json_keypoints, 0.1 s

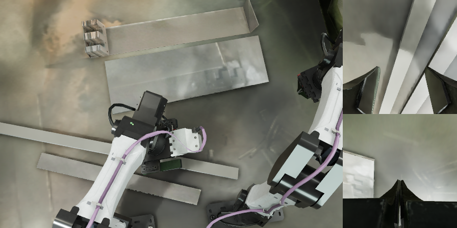R 281 -365 114, 17 -18 -97, -96 -24 -12, 0. L 186 38 60, -6 -35 -93, -100 6 4, 72. Camera 18 25 1027, 27 -4 -96, -15 -99 0
{"right": {"points": [260.7, -342.9, 230.0, 290.4, -362.5, 115.0, 271.2, -367.4, 112.6]}, "left": {"points": [193.3, 80.5, 172.1, 140.2, 40.8, 62.0, 232.2, 35.4, 58.2]}}

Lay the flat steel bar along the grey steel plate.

{"right": {"points": [232.8, -338.0, 235.1, 254.3, -367.1, 120.2, 234.2, -373.6, 120.0]}, "left": {"points": [177.6, 102.9, 189.4, 127.7, 79.7, 73.0, 219.3, 62.6, 74.4]}}
